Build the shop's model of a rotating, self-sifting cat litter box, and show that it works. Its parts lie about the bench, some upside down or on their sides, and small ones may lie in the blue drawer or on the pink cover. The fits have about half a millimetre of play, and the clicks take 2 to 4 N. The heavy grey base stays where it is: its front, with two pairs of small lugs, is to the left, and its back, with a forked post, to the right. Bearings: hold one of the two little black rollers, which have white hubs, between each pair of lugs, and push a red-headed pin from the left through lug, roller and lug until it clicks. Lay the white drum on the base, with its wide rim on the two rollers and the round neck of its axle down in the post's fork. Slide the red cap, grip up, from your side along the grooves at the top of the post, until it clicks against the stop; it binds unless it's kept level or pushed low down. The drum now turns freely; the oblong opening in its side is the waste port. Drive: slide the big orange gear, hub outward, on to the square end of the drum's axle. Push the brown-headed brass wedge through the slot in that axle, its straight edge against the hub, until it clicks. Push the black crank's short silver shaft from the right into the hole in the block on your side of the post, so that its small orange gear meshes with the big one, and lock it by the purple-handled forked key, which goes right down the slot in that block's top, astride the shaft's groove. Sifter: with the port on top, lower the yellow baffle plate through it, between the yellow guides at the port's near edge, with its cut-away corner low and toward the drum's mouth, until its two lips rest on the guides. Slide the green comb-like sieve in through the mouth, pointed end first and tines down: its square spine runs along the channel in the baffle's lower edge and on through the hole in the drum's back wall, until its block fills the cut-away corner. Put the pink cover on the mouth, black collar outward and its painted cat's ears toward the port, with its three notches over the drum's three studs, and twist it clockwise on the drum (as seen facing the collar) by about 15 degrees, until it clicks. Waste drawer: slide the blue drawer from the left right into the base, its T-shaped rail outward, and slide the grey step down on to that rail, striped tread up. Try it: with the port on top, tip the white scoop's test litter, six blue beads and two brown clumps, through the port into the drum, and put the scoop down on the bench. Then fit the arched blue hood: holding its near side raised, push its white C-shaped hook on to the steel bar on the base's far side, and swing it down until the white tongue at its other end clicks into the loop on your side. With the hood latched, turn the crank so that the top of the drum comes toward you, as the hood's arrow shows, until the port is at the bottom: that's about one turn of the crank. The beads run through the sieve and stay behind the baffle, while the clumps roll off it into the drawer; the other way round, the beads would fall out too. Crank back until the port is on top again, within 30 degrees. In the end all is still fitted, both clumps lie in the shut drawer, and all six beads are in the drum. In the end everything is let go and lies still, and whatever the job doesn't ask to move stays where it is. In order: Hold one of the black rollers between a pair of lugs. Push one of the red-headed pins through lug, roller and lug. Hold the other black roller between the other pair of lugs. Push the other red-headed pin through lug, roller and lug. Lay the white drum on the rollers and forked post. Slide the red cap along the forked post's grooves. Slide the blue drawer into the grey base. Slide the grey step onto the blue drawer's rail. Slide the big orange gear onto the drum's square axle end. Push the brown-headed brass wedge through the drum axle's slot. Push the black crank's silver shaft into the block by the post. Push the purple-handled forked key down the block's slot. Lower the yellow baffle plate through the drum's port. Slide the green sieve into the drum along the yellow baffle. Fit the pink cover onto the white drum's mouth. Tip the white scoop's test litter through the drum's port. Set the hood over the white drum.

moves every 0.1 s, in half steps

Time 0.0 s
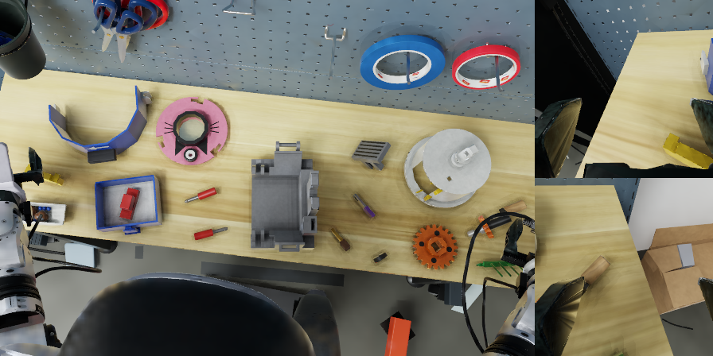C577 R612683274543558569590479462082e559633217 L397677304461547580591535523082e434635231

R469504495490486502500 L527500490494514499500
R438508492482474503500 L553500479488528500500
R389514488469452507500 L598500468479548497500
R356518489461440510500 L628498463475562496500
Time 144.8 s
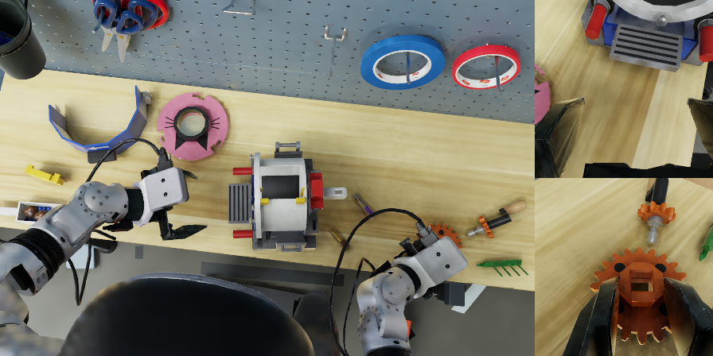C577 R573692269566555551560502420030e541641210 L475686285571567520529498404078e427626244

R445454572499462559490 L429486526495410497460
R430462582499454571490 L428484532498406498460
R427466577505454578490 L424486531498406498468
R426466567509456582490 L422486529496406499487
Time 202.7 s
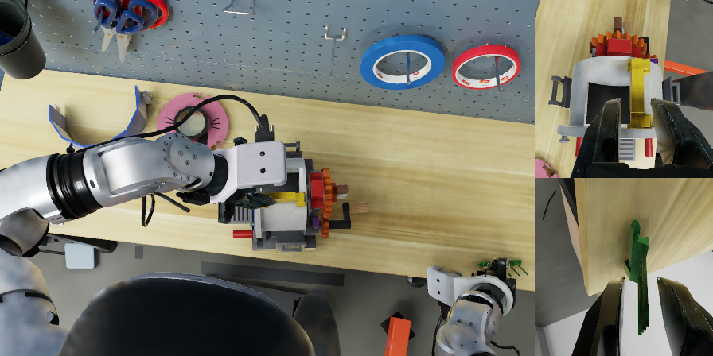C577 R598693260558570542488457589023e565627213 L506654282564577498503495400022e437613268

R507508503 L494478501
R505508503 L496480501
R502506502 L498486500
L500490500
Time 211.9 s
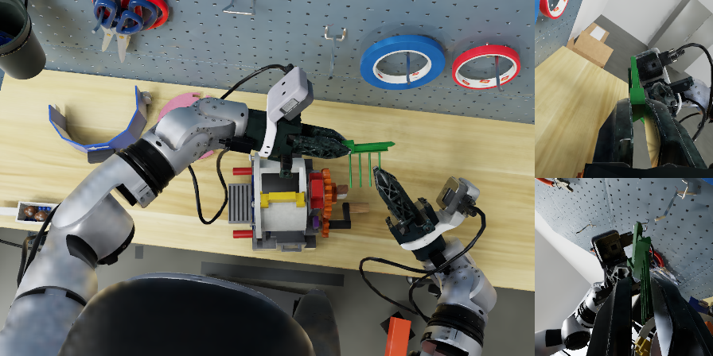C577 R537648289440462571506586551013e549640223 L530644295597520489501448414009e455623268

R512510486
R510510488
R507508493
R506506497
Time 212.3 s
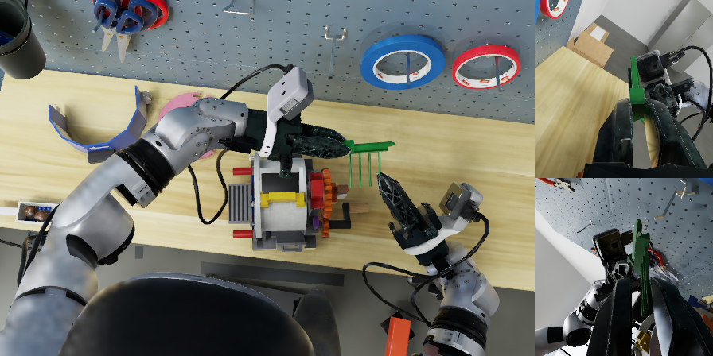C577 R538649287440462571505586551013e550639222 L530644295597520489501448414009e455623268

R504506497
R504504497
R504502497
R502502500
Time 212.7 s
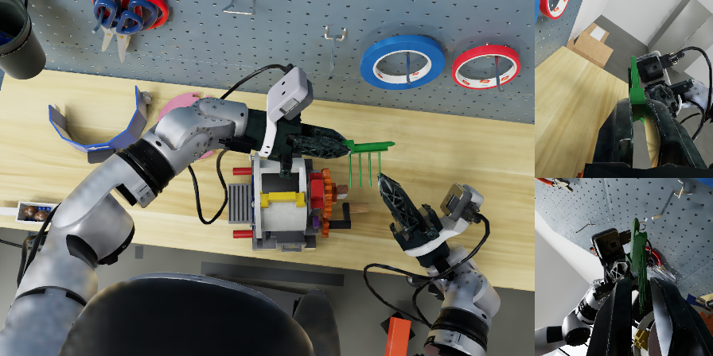C577 R538649287440463571506586550013e550639222 L530644295597520489501448414009e454623268

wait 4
L477486496506498499491
L452472494510494496491
L420446485515494493491
L405426477521494491491
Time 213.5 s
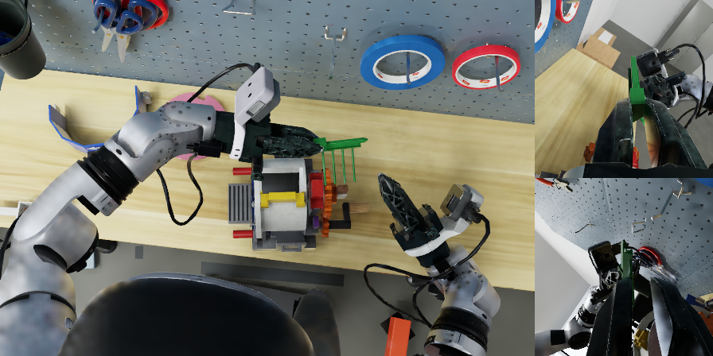C577 R538650287440463571506587550013e550639222 L518640295598520495505453412009e443622264

R500502500495502485532 L393418477525494490491
R502504500491504467532 L395416475527496490491
R504504497486506441518 L388438472531498493491
R506502499484508426500 L379460469538502500491
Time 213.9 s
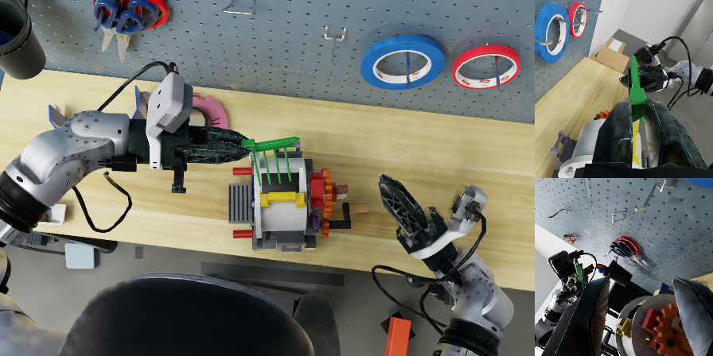C577 R539652287435484575528586542045e552638217 L496631290598519502508466406010e424616254

R506502501482508416500 L379494467546506507491
R507500503482508414500 L381518469553510516491
R508502501482508414500e524480476 L402558469552512520491
R510504498482508414500e524482486 L417584473550510522491
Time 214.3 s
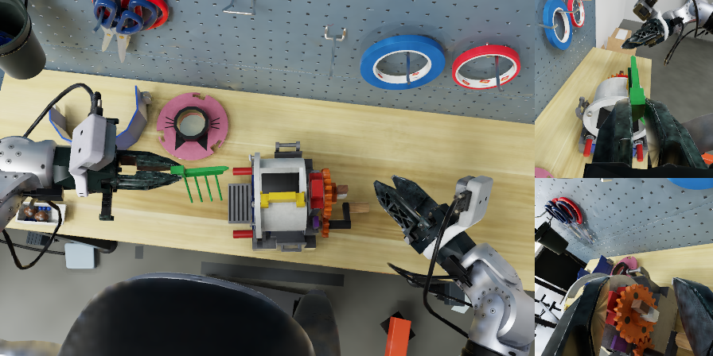C577 R541654287442528577571563531045e555636212 L477636284597525503505491401010e417612243

R508504497486506415500 L473608482533506515491
R505506495488506415500 L516624487518504511491
R507512495498502411500 L541622489506504509491
R507514493506496410500 L539616488502502512491e555568503
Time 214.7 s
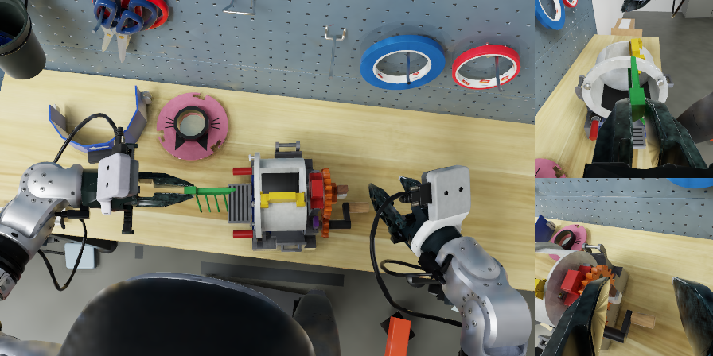C577 R542655286465557575594521528045e558634211 L480654282596526504503503400010e423623241

R505516495520486414500 L526586488500500510491e542548499
R501516496530478420500 L515564490499502508491
R494512499543466430500 L509534494499502506491
R486508502551458437500 L517520491
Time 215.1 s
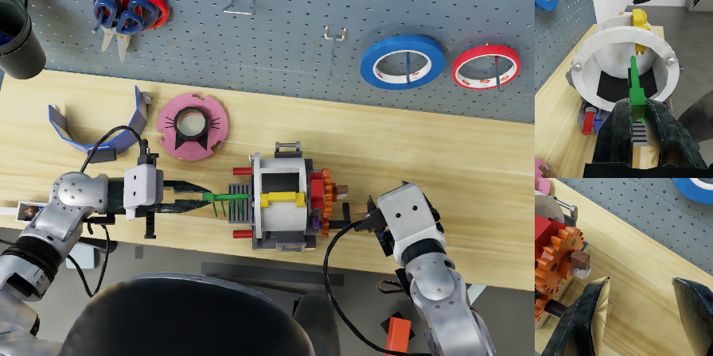C577 R543659284481557580587471541045e562629206 L484663282596528505504504400009e429630242

R484510503556450446500 L520514487
R480512501557444452500 L524510488
R479514495558438456500 L525508490
R478518489556436456500 L525508490
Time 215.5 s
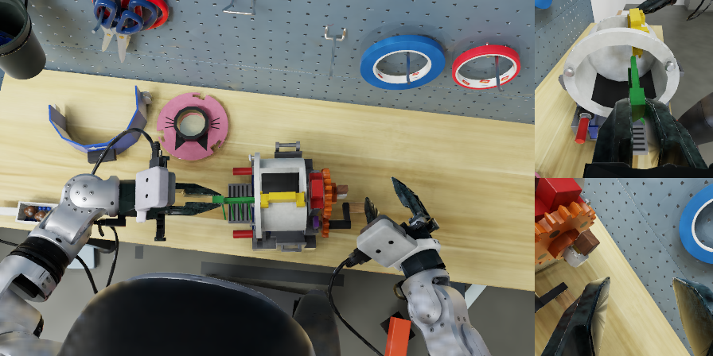C577 R541661286467535588557433548045e564626205 L487664281596529504503503400010e430630242

R477522485554436459500 L517508491
R479526481550438459500 L509508490
R480532477548438460500 L503506491
R480536475546438460500 L503506491
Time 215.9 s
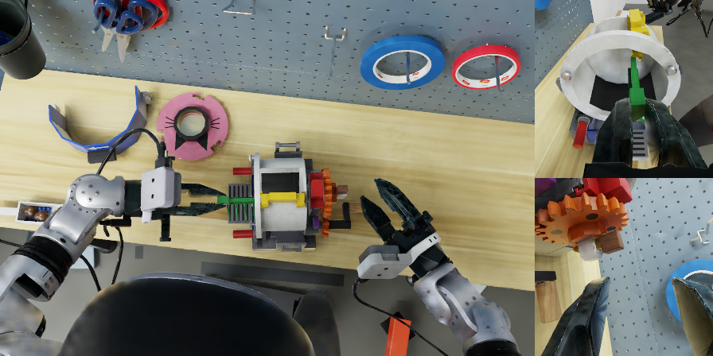C577 R537663286441516579518407533045e565628215 L489664281596529504503503400010e430631242

R484536474539446463500 L503506491
R490536473531454469500 L503508491
R494528477523468478500 L501506494
R497522482516478483500 L501504496
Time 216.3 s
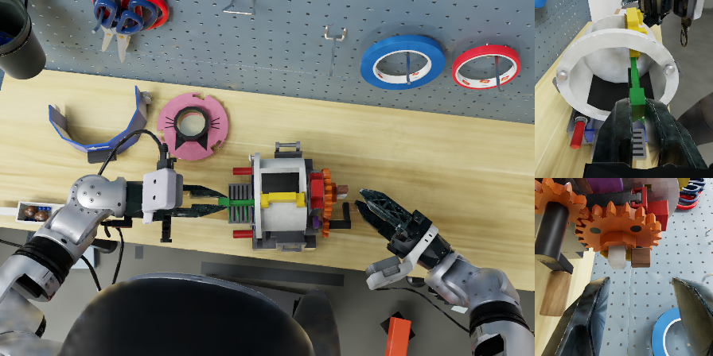C577 R534667284424513564495401515045e564629226 L489664281595530503502503400010e430631242

R500514488507490491500 L499502496
R501506496
hold
hold
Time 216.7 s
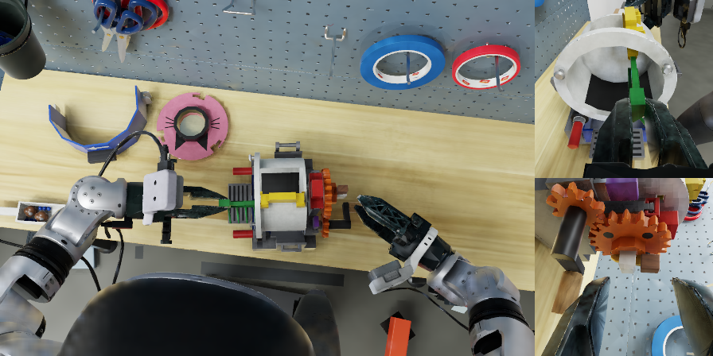C577 R534668282422515561491401513045e563629227 L489664280595530503502503400010e430631242

hold
L506504499500498502491
L510506500
L510506500502500502491
L510502500
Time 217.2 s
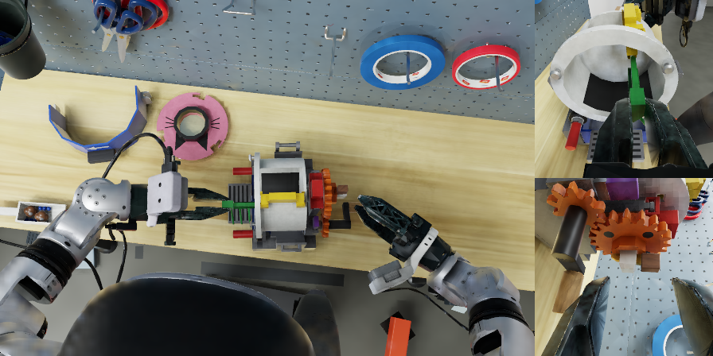C577 R534668282423515562491401513045e563629227 L490665280595531504503503400010e430631242

L509500503
L511498502
L512498502
L514498502
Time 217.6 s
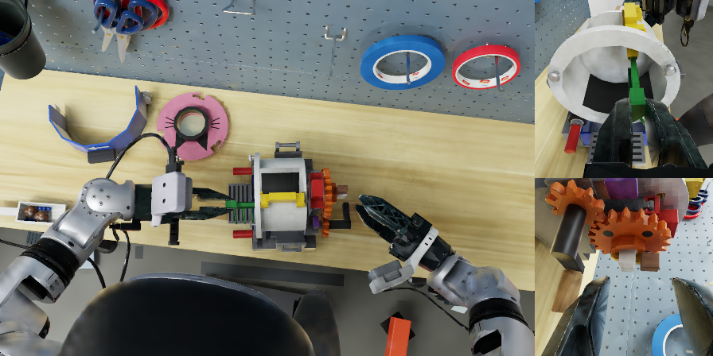C577 R534668282423514562492401512045e563629227 L492666280595531504503503400010e431631242

L518498501
L514496502
L516496501
L500500500
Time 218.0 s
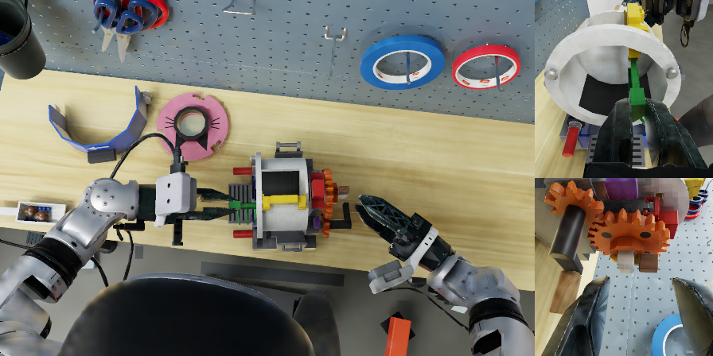C577 R534668282423514562492401512045e563629227 L493666280595532503502503400010e431631242

L500500500500500500491
hold
L504498501
L504498501
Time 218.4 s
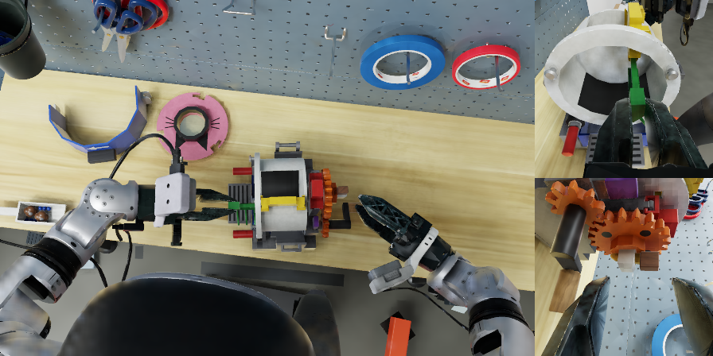C577 R534668282423514562492401512045e563629227 L492666280595532503502504400010e431631242

L504498501
L504498501
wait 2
L502496502506500499491
L502496500512500498491
L502494500514500498491
L502494502512500496491
L506494501508500497491
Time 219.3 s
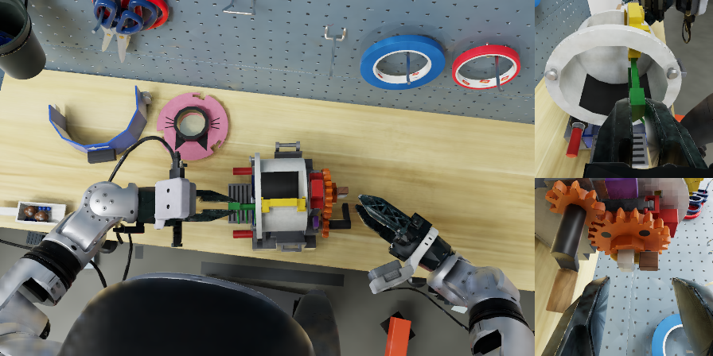C577 R534668282423514562492401512045e563629227 L492666279595532505502509400010e431632241

L509496503
L511496502
L515494504
L519494503
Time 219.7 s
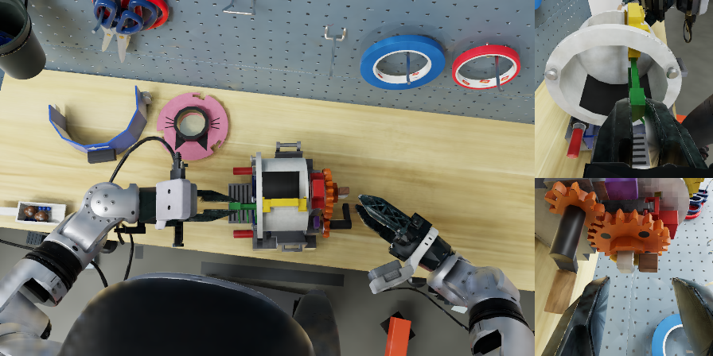C577 R534668282423514562492401512045e563629227 L493666280595532506503510401010e431632241

L523494502
L525496502
L525498502
L521498503
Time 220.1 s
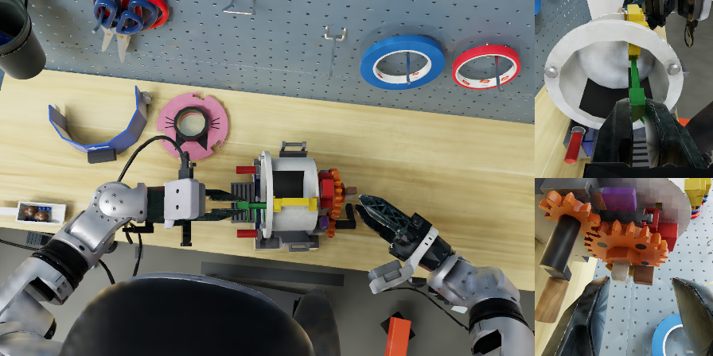C577 R534668282423514562492401512045e563629227 L496665280595531506502511401009e432632242

L521500503
L521500503
L519498503
L519498505
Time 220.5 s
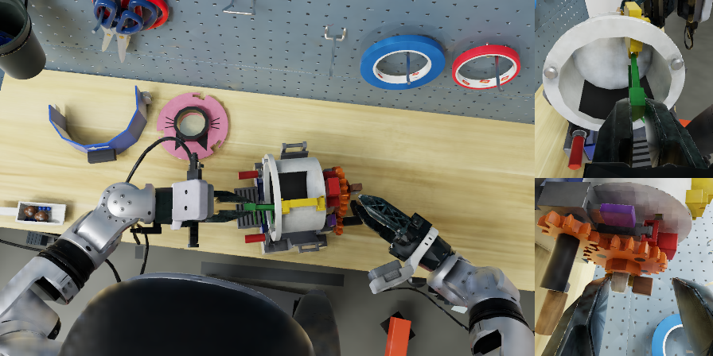C577 R534668282423514562492401512045e563629227 L498666279595531505502510401009e433633242

L521496507
L519496507
L519496505
L519492505
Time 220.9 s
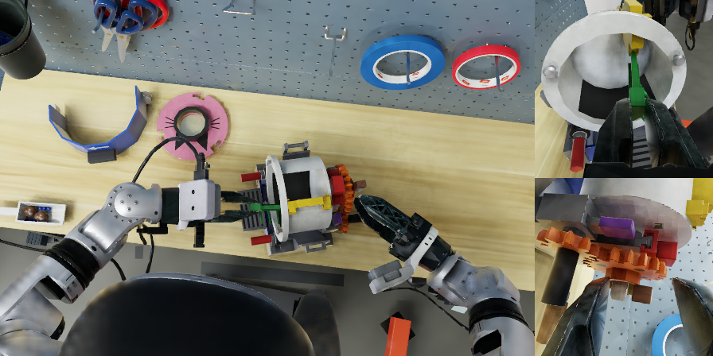C577 R534668282423514562492401512045e563629227 L500666279595532505502510400009e434633242

L519492507
L521492507
L517492507
L513492506
